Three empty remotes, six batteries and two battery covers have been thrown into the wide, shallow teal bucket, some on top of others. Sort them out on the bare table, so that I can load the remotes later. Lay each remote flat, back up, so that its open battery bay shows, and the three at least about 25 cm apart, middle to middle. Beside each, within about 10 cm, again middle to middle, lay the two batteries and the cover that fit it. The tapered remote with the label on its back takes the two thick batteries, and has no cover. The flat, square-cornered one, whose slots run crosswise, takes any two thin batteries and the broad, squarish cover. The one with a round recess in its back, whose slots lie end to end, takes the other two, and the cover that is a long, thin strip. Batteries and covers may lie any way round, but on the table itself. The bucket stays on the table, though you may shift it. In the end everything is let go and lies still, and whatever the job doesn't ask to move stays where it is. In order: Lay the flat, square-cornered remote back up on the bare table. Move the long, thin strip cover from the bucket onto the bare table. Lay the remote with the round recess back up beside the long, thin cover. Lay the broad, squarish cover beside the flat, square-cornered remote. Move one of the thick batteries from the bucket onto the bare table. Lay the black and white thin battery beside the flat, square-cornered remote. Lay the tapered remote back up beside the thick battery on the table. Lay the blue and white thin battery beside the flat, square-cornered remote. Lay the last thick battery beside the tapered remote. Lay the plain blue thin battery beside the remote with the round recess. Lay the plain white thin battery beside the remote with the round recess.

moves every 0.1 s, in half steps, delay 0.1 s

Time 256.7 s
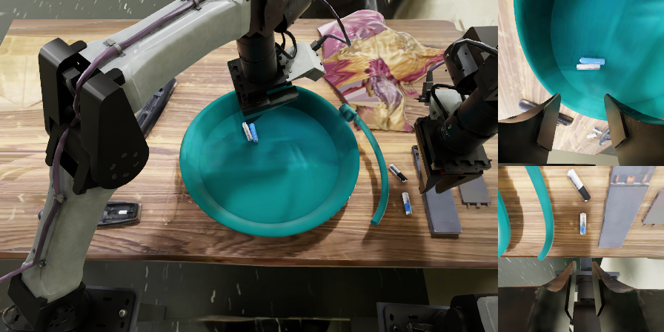C563 R577628305500600500600500501022 L499629347511599509526505404063

L512544472485506503500
L513548473485504503500
L512554472485504503500
L512556472485504503500
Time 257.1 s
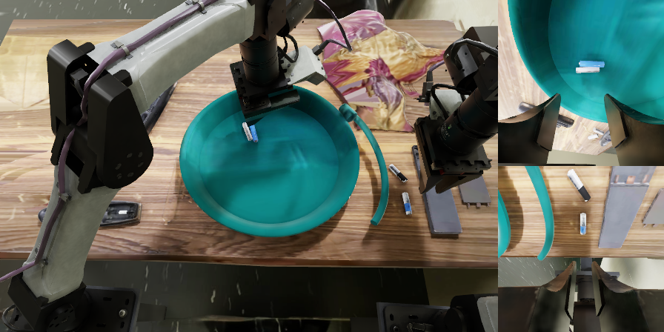C563 R577628305500600500600500501022 L499630347511599508525505403063

L512560472485504503500
L516554474487504502500
L514548475487504502500
L513542473487504502500
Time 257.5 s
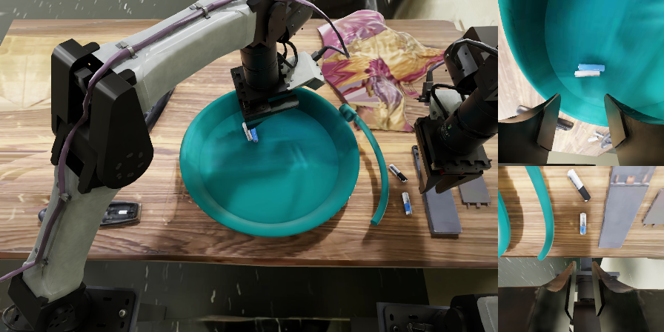C563 R577628305500600500600500501022 L499633347511599508525505403063

L512542472485504503500
L510542470485504503500
L510540470485502503500
L510540470485502503500
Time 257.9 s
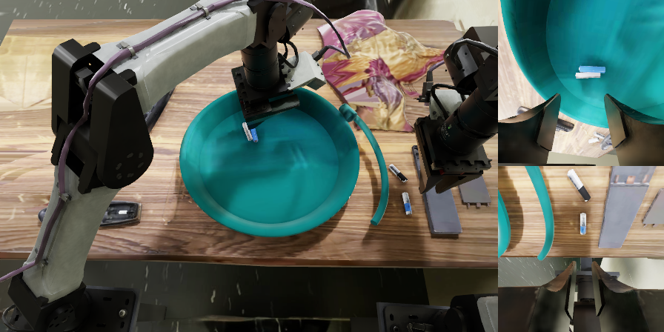C563 R577628305500600500600500501022 L500634347511599507524505403063

L507536473486502505500
L503526480490500503500
L499510491
hold
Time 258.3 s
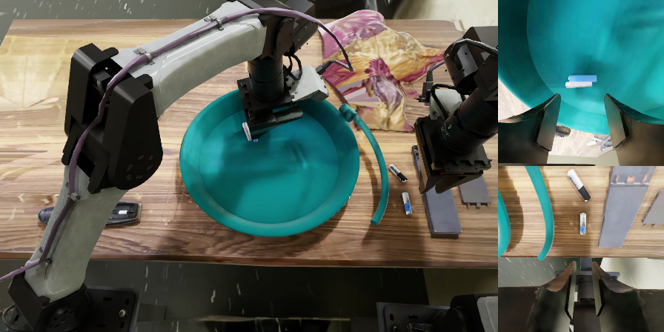C563 R577628305500600500600500501022 L501639344510600502522500403063

L498494501
L497494502
L497494502
L497494502
L498494501
L498494501
L498494501
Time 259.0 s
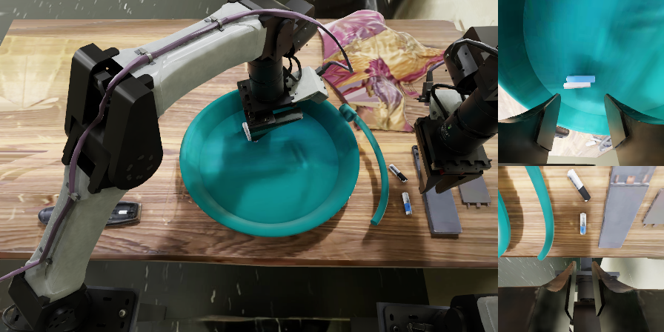C563 R577628305500600500600500501022 L501639343510599501523499403063

L500496500
L500496500
L502510503
L504520505
L505528506
L506526508
L506528508
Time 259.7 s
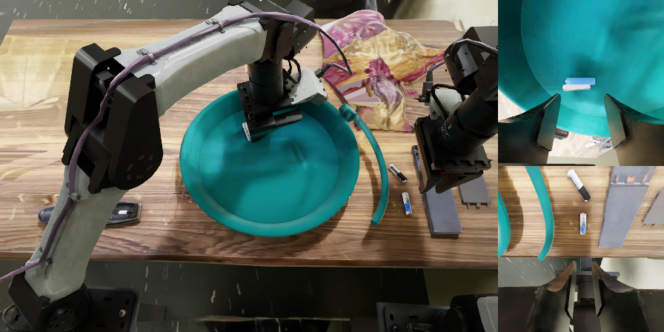C563 R577628305500600500600500501022 L501641343510600501523499403063

L506530508
L506536505
L505538506
L505540506
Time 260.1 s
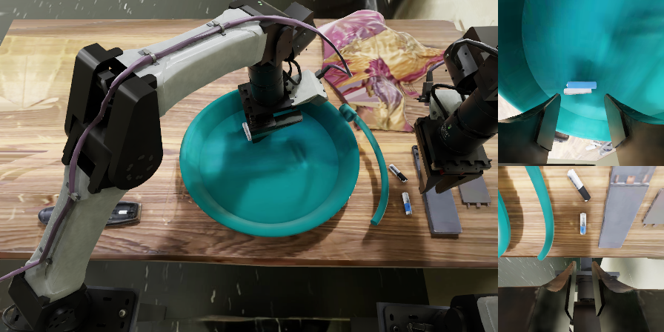C563 R577628305500600500600500501022 L502642344511599502523500403063

L504540505
L502536503
L501530502
L501526502
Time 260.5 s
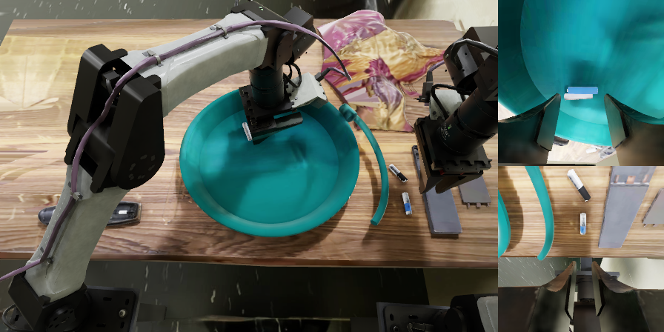C563 R577628305500600500600500501022 L502644344511599502523500403063

L501524502
L501524502
L498524501
L500520500
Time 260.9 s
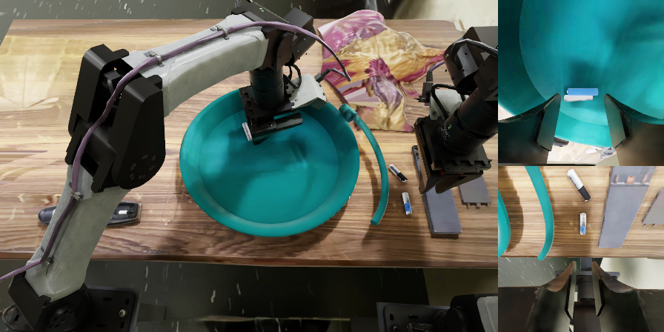C563 R577628305500600500600500501022 L502646344510599502523499403063

L501512502
L501504502500502500460
L500500503500500500460
L500500503501500502460
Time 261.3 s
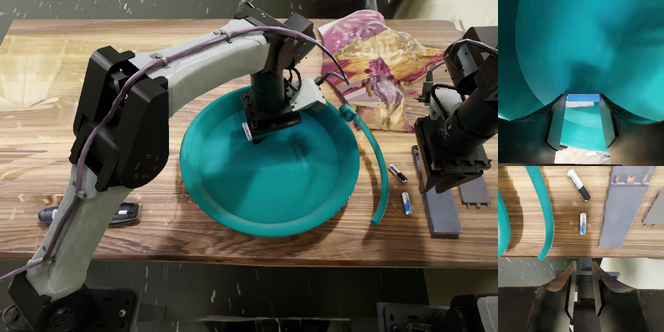C563 R577628305500600500600500501022 L502647345510599502523499403043

L501500502501502502460
L501500502500502500460
L500500503500500500460
hold
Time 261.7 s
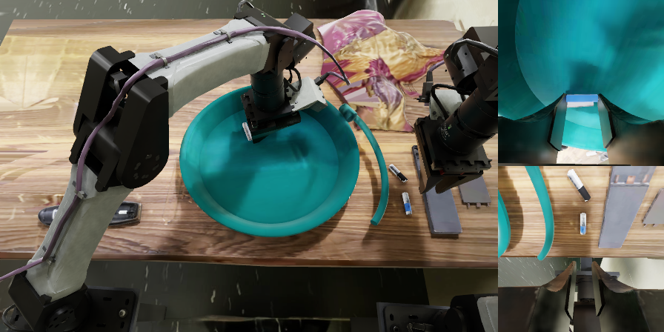C563 R577628305500600500600500501022 L502647345510599502523499403043

hold
hold
hold
hold
L497478500
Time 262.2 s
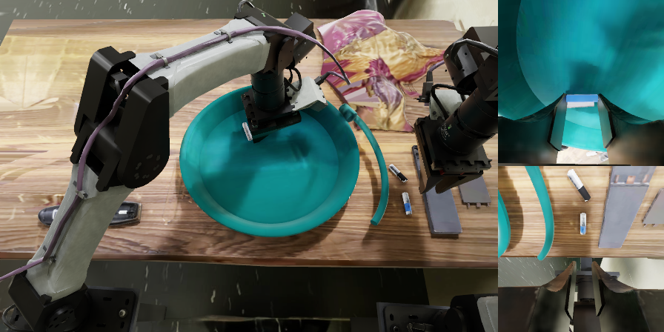C563 R577628305500600500600500501022 L502647345510599502523499403043

L496456498
L493434497
L490418493
L482414489
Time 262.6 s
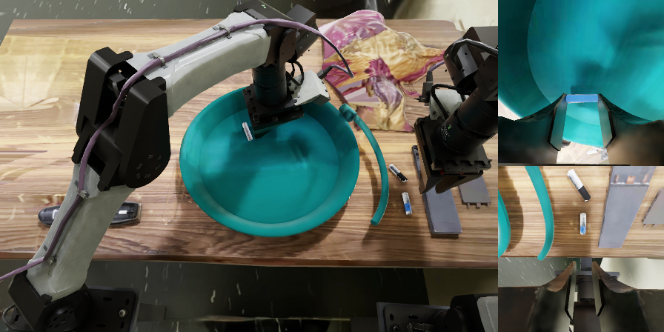C563 R577628305500600500600500501022 L504643346512599503523500403043

L474418484496500505490
L454432491495494506490
L438442503496490508490
L422458515496484508490
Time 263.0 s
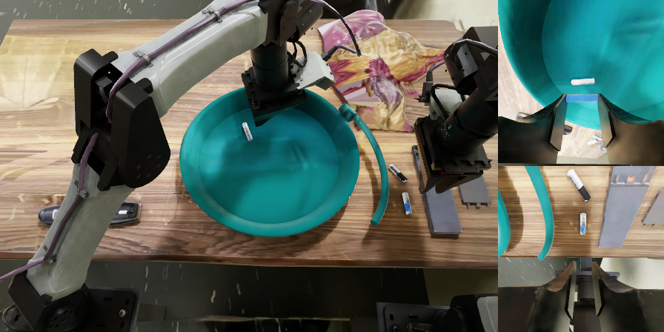C563 R577628305500600500600500501022 L503633347512599504524501403043

L416464524497482507490
L419468524499480506490
L422470525502482506490
L424470521502482506490
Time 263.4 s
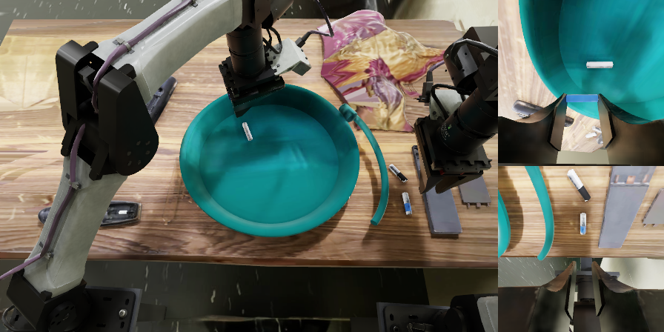C563 R577628305500600500600500501022 L492633352510600503534499406043

L424470521502482506490
L417466525504480505490
L411466530505476506490
L405468532505474506490
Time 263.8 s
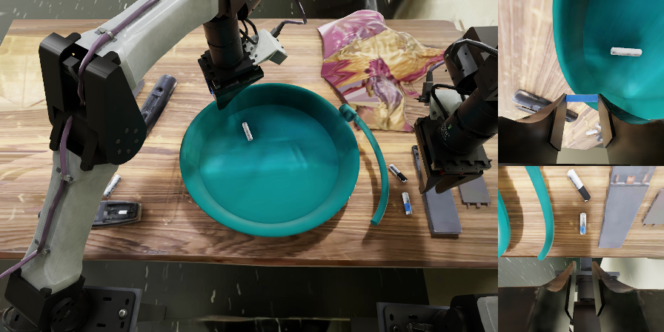C563 R577628305500600500600500501022 L480634358508600503544499410043

L428468520505482506490
L437470516504484505490
L442472515504484505490
L440484519502482506490
